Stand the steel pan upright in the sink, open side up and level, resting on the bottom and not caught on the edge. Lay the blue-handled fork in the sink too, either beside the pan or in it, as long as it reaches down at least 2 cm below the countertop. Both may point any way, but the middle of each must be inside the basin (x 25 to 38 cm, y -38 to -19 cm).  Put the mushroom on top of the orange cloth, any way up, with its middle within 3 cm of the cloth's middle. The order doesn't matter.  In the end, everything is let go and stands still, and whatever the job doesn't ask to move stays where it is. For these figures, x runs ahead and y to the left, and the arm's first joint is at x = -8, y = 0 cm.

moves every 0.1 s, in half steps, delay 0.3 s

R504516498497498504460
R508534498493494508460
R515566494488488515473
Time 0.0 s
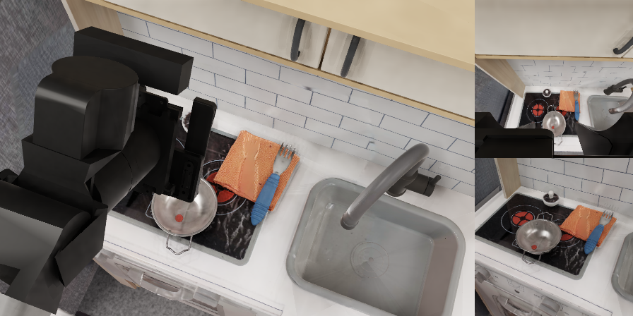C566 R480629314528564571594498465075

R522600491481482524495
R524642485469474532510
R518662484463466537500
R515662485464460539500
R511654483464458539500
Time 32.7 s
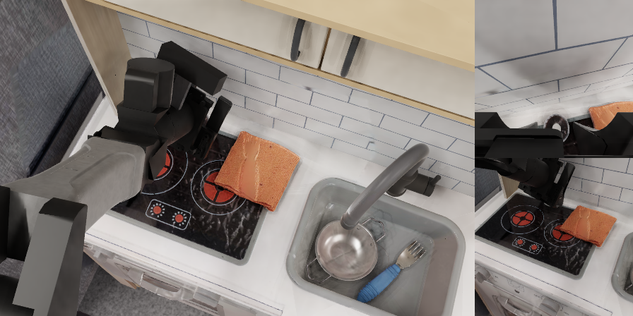C566 R483686350539565566583506444066

R503476496500500500460
R509460486500500500460
R517444473500500500460
R524440465
R528444463
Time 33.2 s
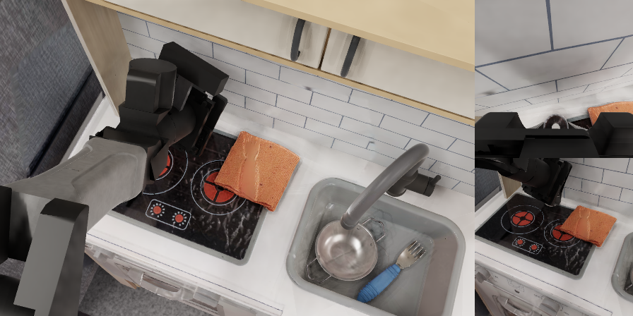C566 R484686350539565565583506444041

R516464474
R501482484
R491492491
R490490494
R491488496
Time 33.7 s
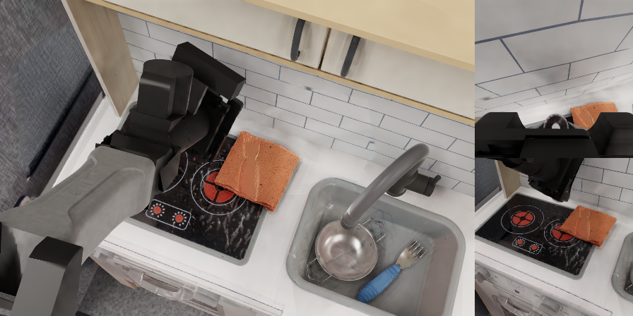C566 R490679345541564565582506443041

R492486497
R493486499
R494486501
R496490502
hold
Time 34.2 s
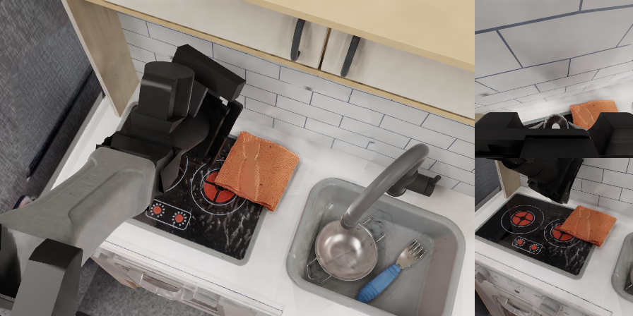C566 R489679344540565565582506443041

hold
hold
hold
hold
R517502489
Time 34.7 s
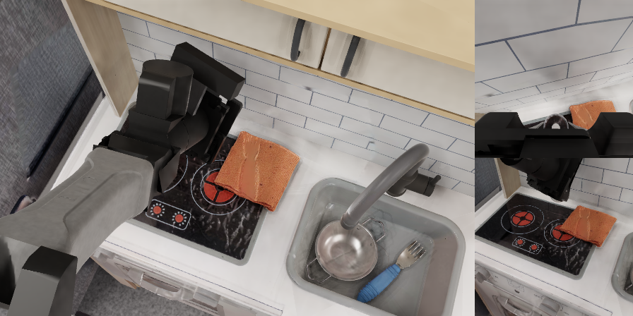C566 R489677344540565565582506443041

R535506477
R559506458
R588500445
R593490449504502495490
R585484460506498495490
R556496477509494495490
R538514487507492496490
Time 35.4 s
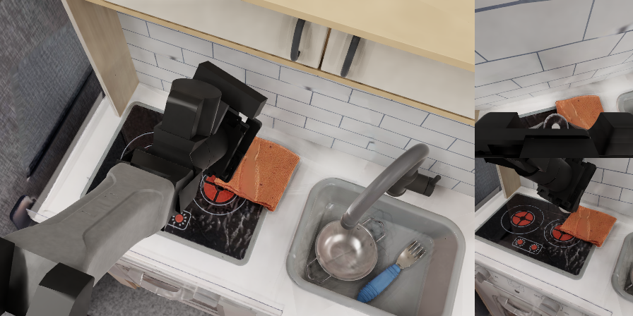C566 R497680336539568562581506442041

R521526496505494497490
R513528504505496497490
R511524508
R510524506
R508522503
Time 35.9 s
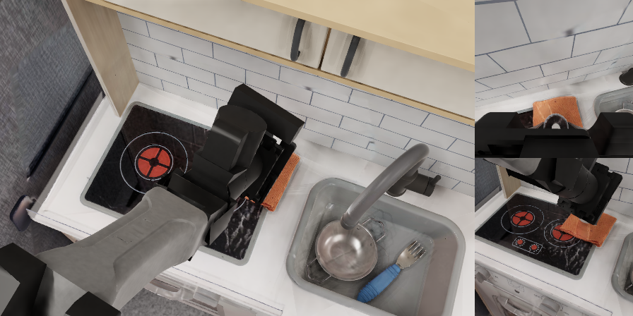C566 R506680330540566564582506443041

R509520500
R509520500
R508522498
R507520496
R505512497
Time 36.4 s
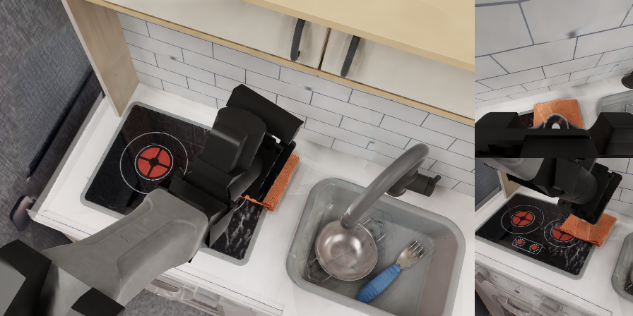C566 R507681331540564566583506444041

R504504500
R504496503
hold
hold
hold
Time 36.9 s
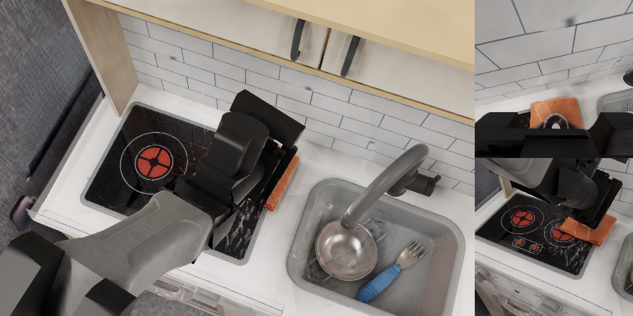C566 R507684331540565565582506444041

hold
R500500500500500500520
R500500500500500500520
R496484493500500500520
R493466486
R490448476
R485430467
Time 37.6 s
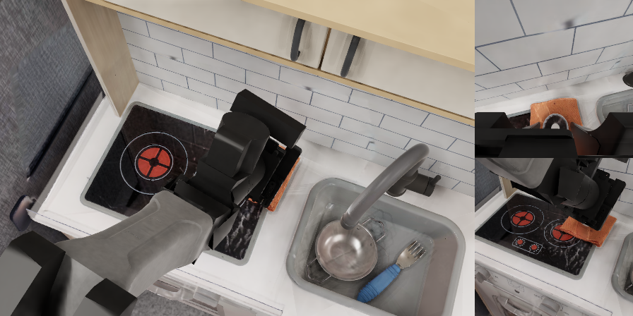C566 R507683331540564565582506444059

R485420442497500499500
R485426415491500500500
R489436388481500503500
R489444375473500505500
R486454383468500508513
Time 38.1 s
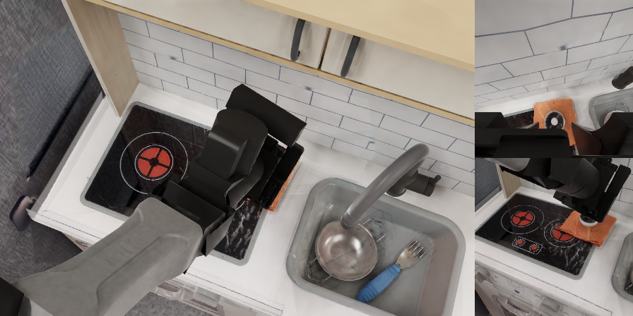C566 R507673327541562567582506444061

R481458395465498511513
R481462420470498511507
R484460434475498509500
R482472453483498507500
R483482468488498504500
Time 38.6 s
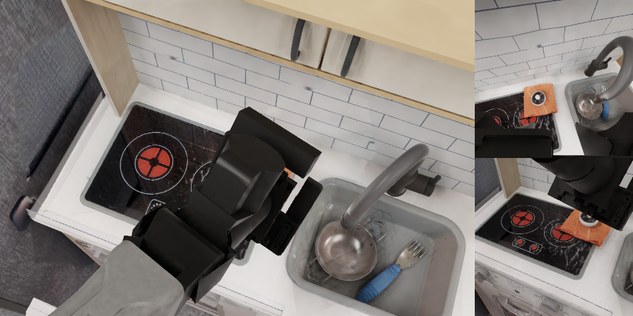C566 R508662308542571557581500441075

R485486481495498503500
R490484489
R495480494
R495478496
R498478496
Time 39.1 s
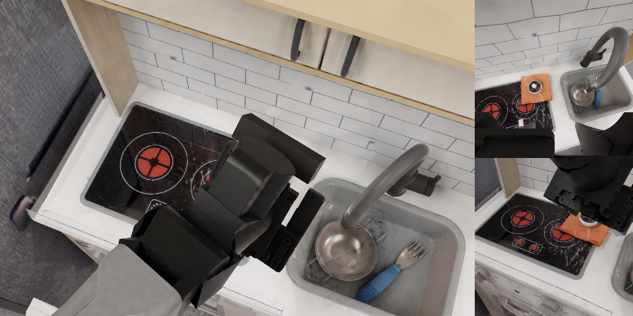C566 R507660301538577551581498442074

R500482500
R501492502
hold
R500504500
hold
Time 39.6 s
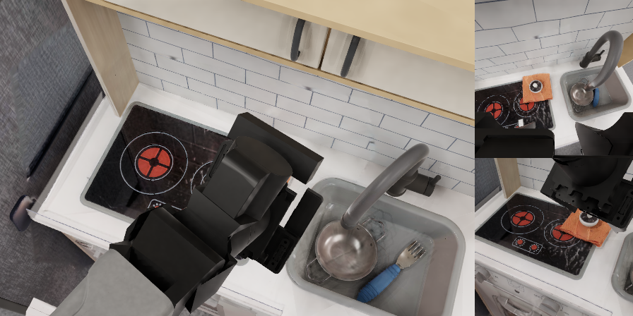C566 R506657301539576552582497442074

hold
hold
hold
hold
hold
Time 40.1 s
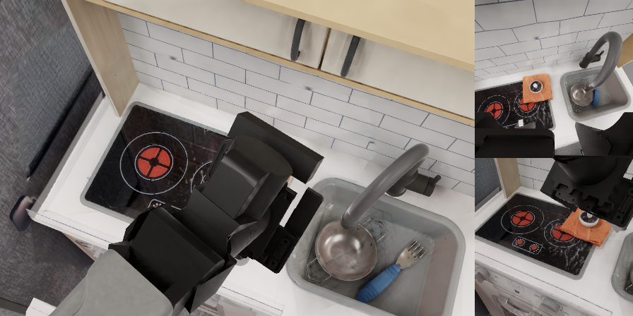C566 R506657301539576552582497442074

hold
hold
hold
hold
hold
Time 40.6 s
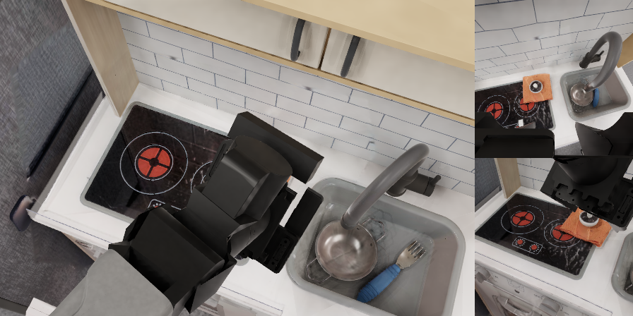C566 R506657301539576552582497442074

hold
hold
hold
hold
hold
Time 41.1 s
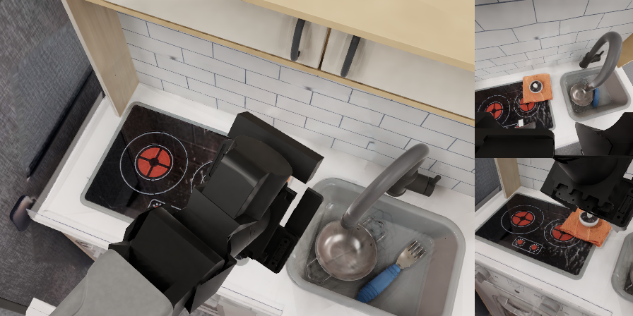C566 R506657301539576552582497442074

done
